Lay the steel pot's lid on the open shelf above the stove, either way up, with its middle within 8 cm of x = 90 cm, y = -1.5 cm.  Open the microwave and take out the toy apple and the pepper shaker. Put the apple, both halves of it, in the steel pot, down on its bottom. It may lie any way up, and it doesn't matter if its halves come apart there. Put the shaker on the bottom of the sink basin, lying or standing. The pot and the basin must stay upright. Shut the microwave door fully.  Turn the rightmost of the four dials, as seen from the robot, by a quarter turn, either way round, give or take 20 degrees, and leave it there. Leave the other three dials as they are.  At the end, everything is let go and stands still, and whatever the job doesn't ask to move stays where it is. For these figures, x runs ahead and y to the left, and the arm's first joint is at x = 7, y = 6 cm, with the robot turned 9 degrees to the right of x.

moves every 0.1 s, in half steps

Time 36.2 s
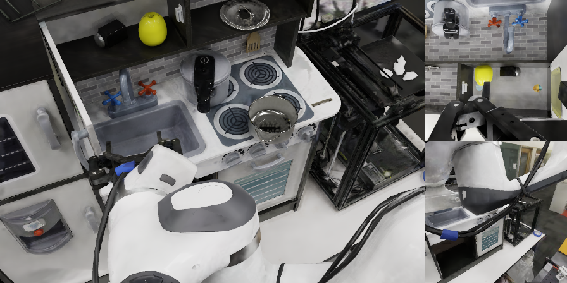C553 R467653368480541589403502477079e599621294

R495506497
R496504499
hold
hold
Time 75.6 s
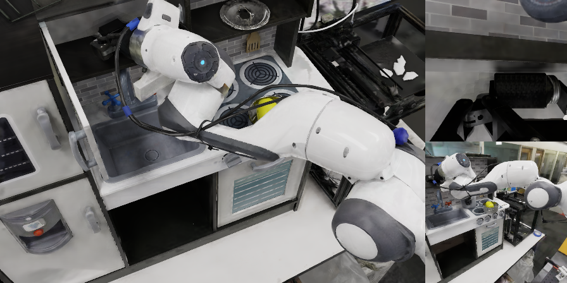C553 R441664452438537569426500433066e571658341

R498502499499500498460
R500502500500500500460
R500502500500500500460
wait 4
R508490492
R516480481
R532476464
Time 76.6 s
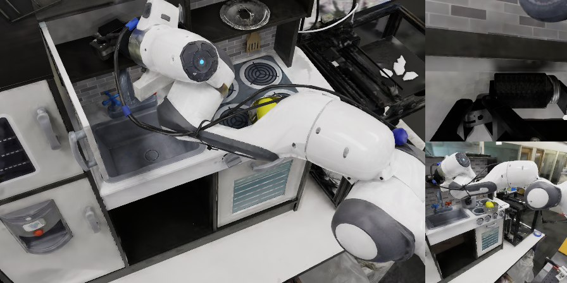C553 R441664452437537569426500433066e571658340

R546472450
R563476435
R575482432
R576490436
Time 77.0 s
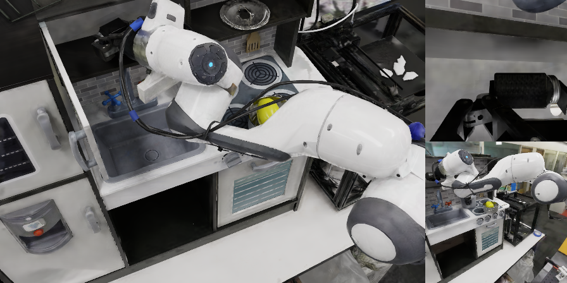C553 R444660446436536568427500432066e575650336

R573496440
R568500444
R561500450
R554502456
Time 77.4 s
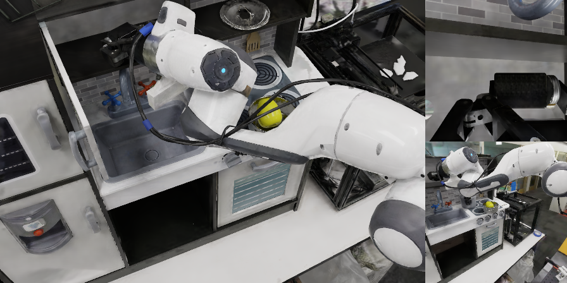C553 R450658441437537568427501432066e580642331

R550500461
R546500464
R545500467
R545498467
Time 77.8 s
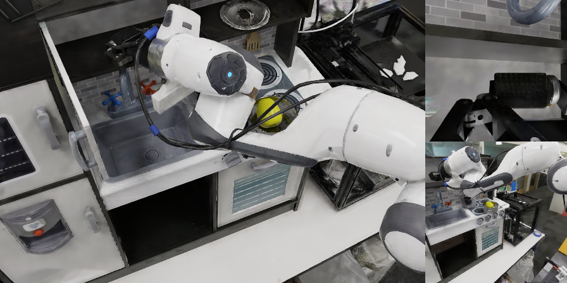C553 R452658439437537568427501432066e582639329

R543498469
R538498473
R535500478
R532500481
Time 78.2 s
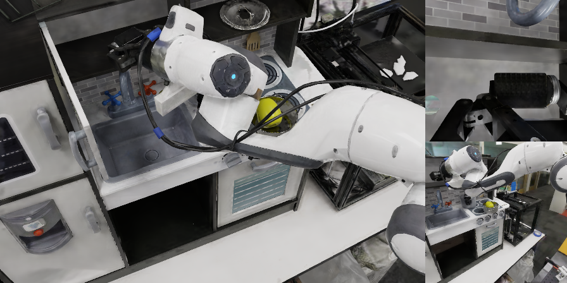C553 R453658437437537568427501432066e583637327

R531500483
R529500484
R527504484
R523510485
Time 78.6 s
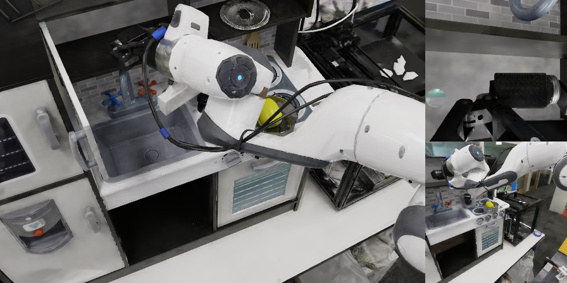C553 R456656436437536569426501433066e585635326

R513518488
R504520493
R499516498
R494508502
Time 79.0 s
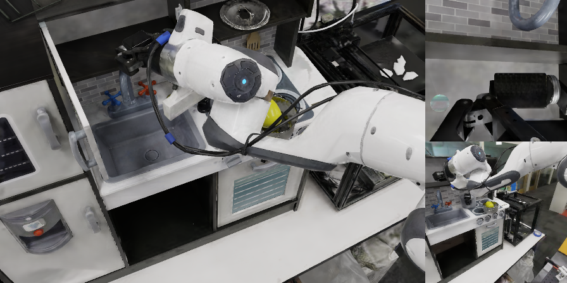C553 R458658434438538569426500433066e586633324

R495502504
R495498505
R495496505
R495496505
R495496504
R495496504
R495496505
R495498505
R495498505
R495498505
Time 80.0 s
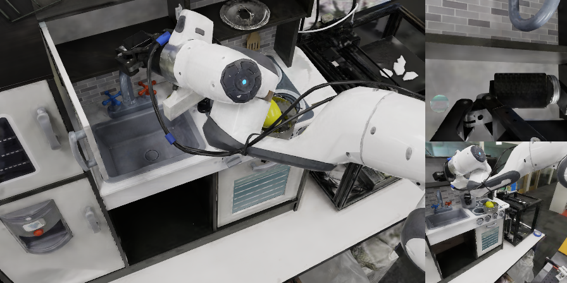C553 R458658434438538569426500433066e586633324

R495500505
R495502504
R495502504
R497502503
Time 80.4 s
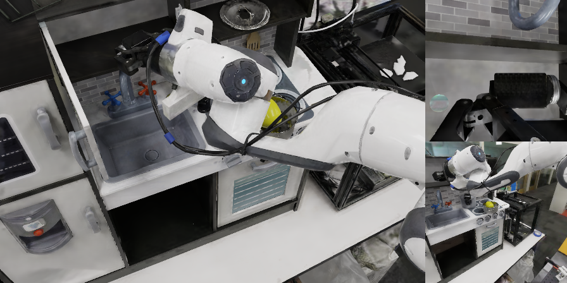C553 R457658435438537569426500433066e586634324

hold
hold
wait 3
R520504474497500497490
R538506450492502494490
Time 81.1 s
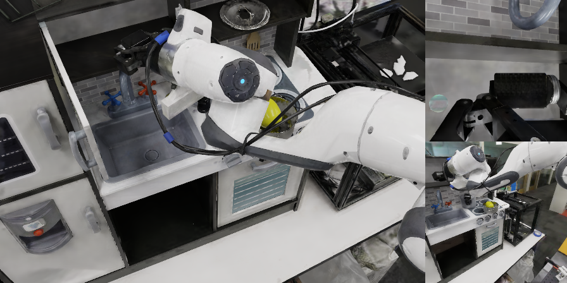C553 R457658435437537569426500433066e586633324

R549508437489502491490
R566520417484504486490
R582530407481506483490
R586538406479506483490
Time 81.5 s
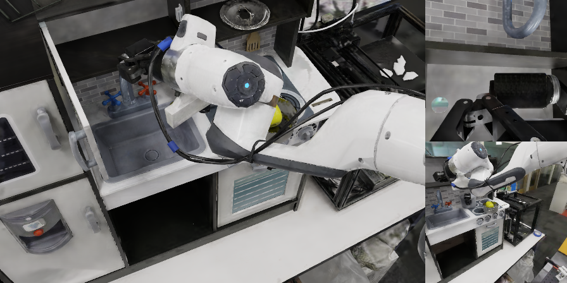C553 R461659427440543568425500434066e590630319

R580562416476506480490
R571586426473506476490
R559602436472506473490
R537608453472504474490
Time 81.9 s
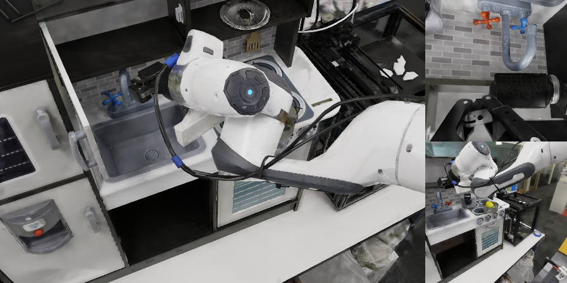C553 R466667420446554565423499436066e594626314

R520608466472504474490
R506606478473504476490
R502582485479502483490
R489580497481500484490
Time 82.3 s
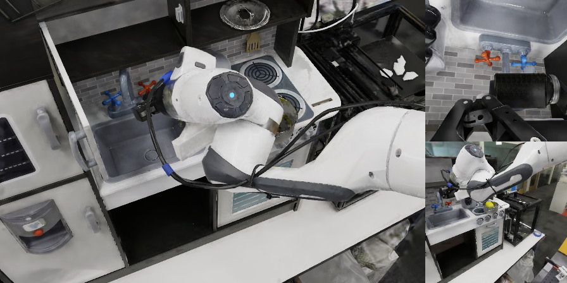C553 R468682416455567559421500439066e592627315

R479582506482500486490
R471590508479502485490
R472574506482500486490
R471576508484500488490
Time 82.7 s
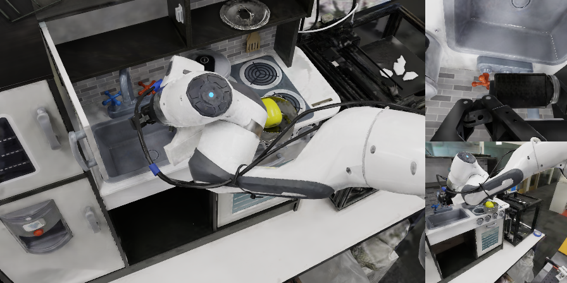C553 R465694418460574554420501440066e587631320

R474578511485500490490
R474588511485500492490
R479572506488498493490
R479576506488498493490
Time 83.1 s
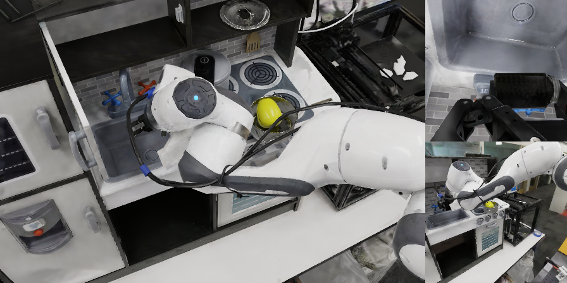C553 R462704421463577552419501441066e582636325

R481578505490498494490
R481578505490498494490
R483580505493498496490
R483574505495498497490
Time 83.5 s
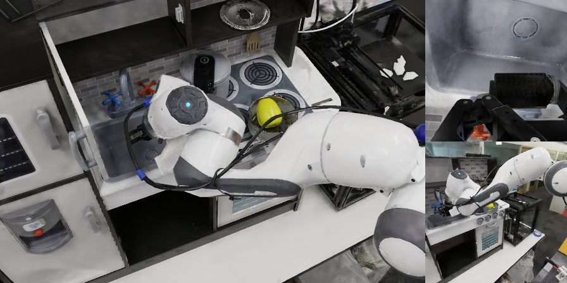C553 R460717423466580549419501441066e578641329

R484566502
R488544501
R492534500
R494528502
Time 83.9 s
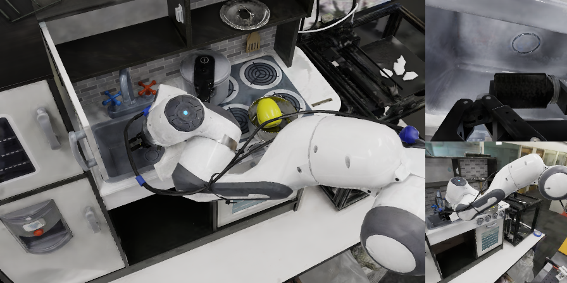C553 R459725424465581547419500441066e576645331

R496526499
R496524499
R496522499
R496522499
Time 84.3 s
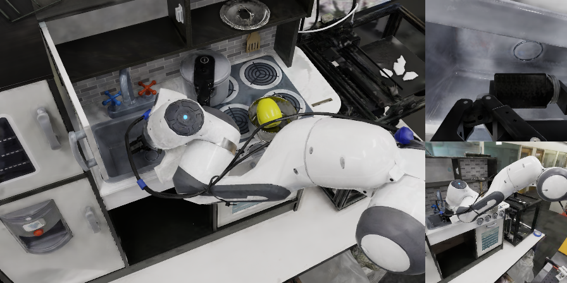C553 R458729424465581547420501440066e574646332

R498522499
R497522497
R497518497
R497512497
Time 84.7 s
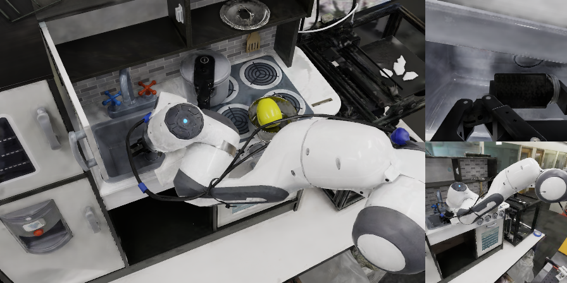C553 R458731424465581547420501440066e574647333

R499506496
R499502496
hold
hold
hold
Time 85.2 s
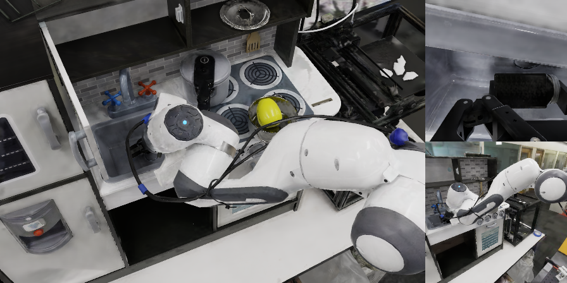C553 R458732424465581548420501441066e573648333

hold
hold
hold
hold
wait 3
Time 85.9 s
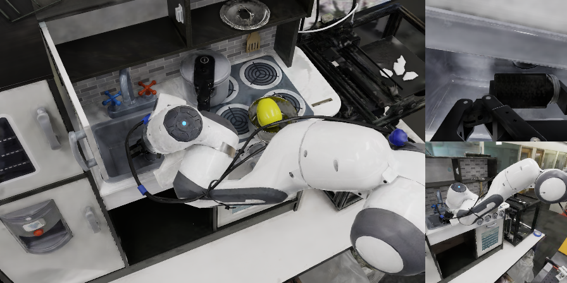C553 R458732424465581548419501441066e573648333

R501502498498500501522
R501502498498500501522
R501502498498500501522
R501500498498500501517
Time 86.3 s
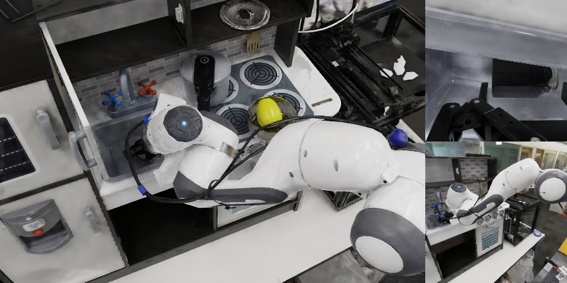C553 R458732424465581548419501441086e573648333

hold
hold
hold
hold
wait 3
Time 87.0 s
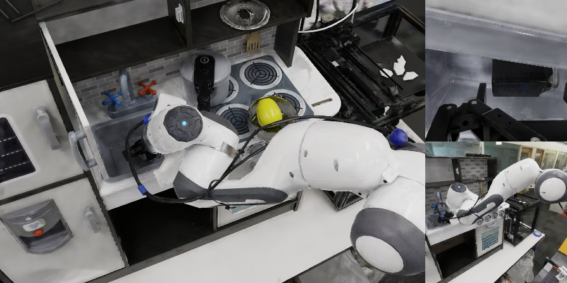C553 R458732424465581548419501441088e573648333

hold
R511470487
R520442474
R535416453502502499500
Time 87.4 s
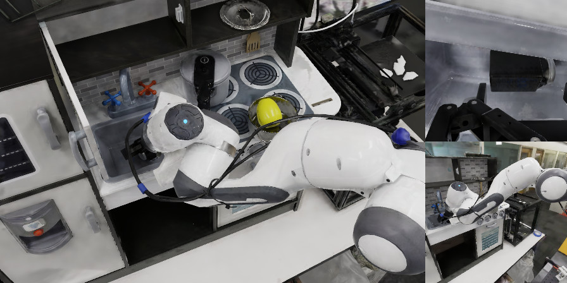C553 R457729423464580548419499441088e575646332

R551402436506504498500
R569404410510510499500
R582410390515514500500
R570428385517518502460
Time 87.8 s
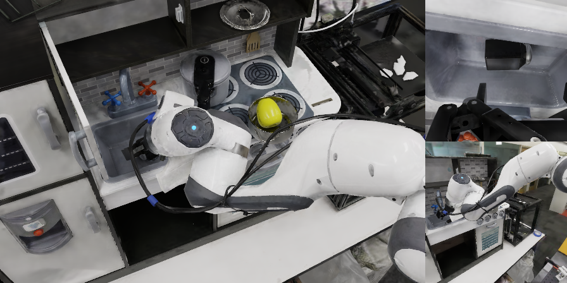C553 R461717414464578551418499443088e581637324

R556442389517518502460
R541456410517516502460
R520466422517516502460
R501468429519518503471
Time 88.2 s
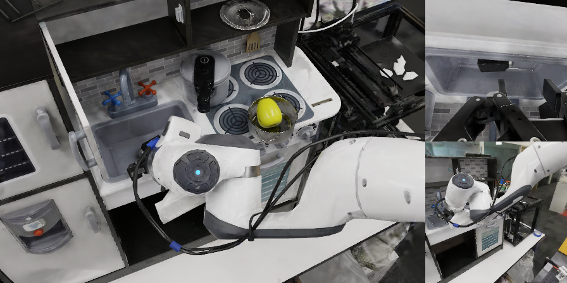C553 R465710396466572560413501450041e587628312

R490470432519520503479
R479468431522520504465
R475466430522520504473
R469462434524518506474
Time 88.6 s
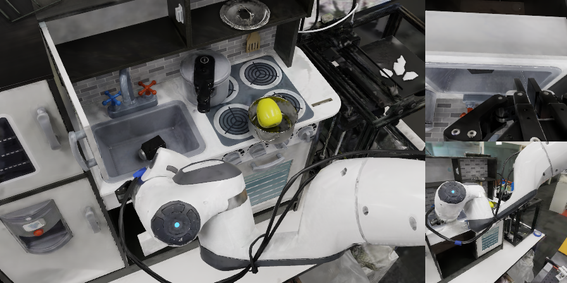C553 R461709385469568567410502457011e586627307

R476462457520514505489
R470460459520514505500
R465460456522516506500
R456462446525518508500
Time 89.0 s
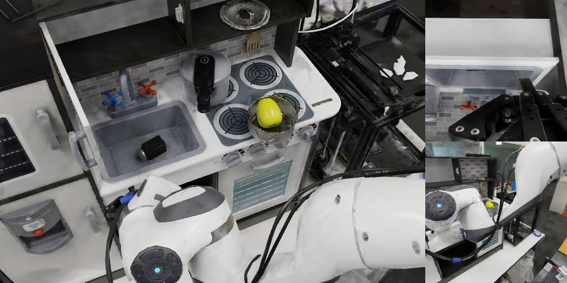C553 R457706373473562574407503464000e584628303

R459468455521514507500
R447466459521514507500
R437460466522516506500
R431454467523518508500
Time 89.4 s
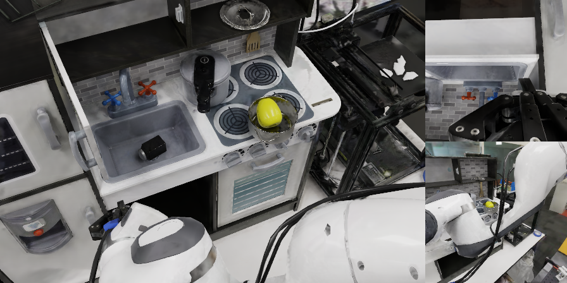C553 R454704364476557579405503469000e581629300

R415438470523518508500
R402426475524518510500
R398410491523516508500
R397402503523516508500
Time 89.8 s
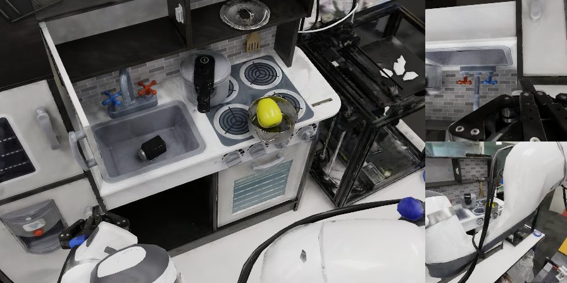C553 R443695357481549585403501477000e572634297

R411390514521514507500
R423378521519512503500
R446362531515508502500
R469352538513506501500
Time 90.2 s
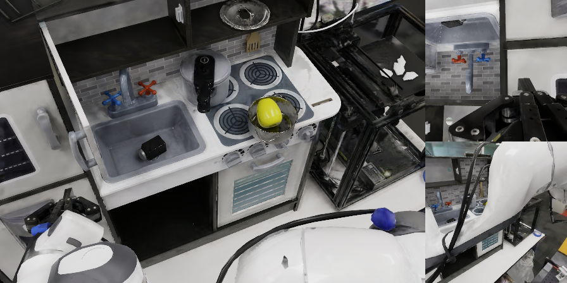C553 R434679359483544588402500481000e565640297

R488348541510506499500
R500348544508504498500
R501394533504504499500
R500438521
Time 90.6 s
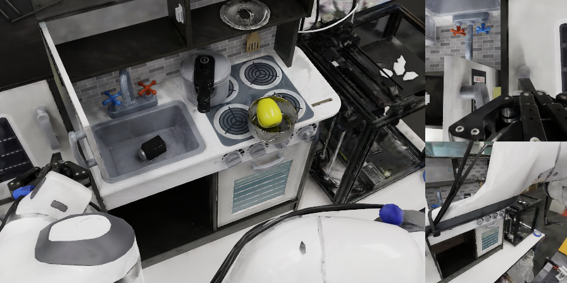C553 R433660364483541590402499482000e564641298

R499474511
R497490505
R497494503
R497492503
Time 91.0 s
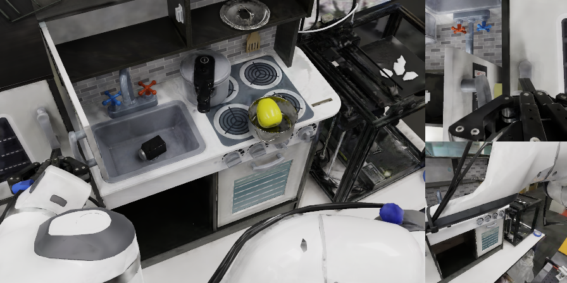C553 R434659365484541590402500482000e564641298

R496488501
R496486499
R498488499
R499492498
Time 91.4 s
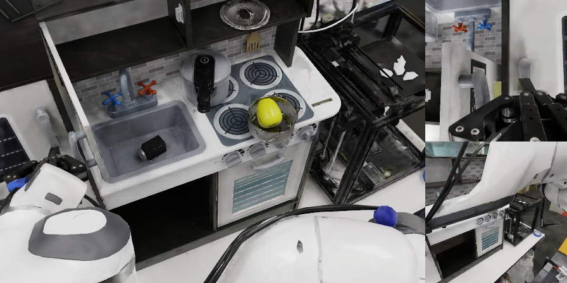C553 R433658365485541590401500483000e562643298

R500496500
hold
hold
hold
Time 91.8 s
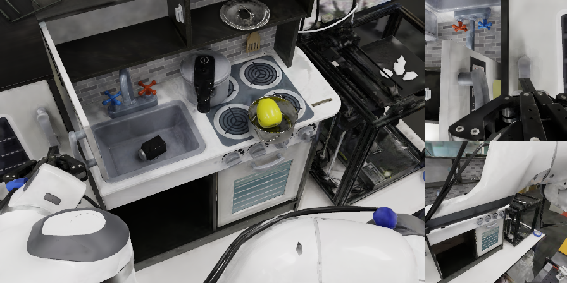C553 R433657365485541590401500484000e562643297

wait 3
R518502505
R534502511500496500500
R552502517
R568500521500492500500
R580498528499490502500
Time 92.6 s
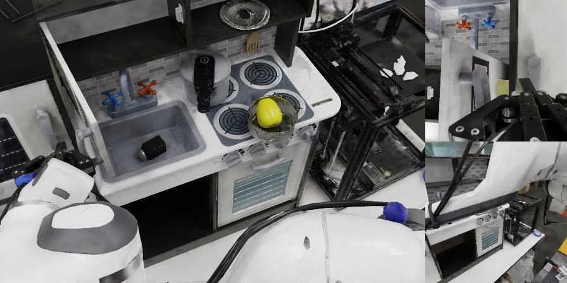C553 R436657368485540590402502483000e566640298

R590500531499490504500
R599504537499490504500
R606508537499488504500
R605510544499488502500
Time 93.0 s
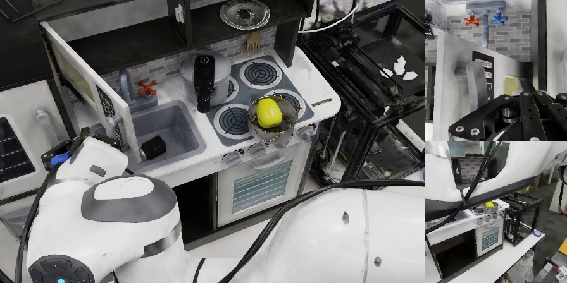C553 R447656375482541589402502479000e577631299

R606510547499486502500
R591510537501488504500
R585510539501488504500
R580510542501486502500
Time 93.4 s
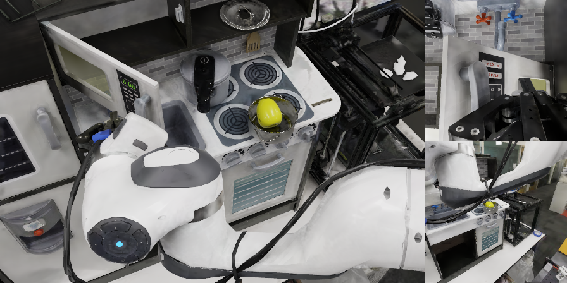C553 R457656384478542588403501476000e588625300

R569508539502488501500
R568508550504486501500
R565506555504486501500
R556506547504486499500
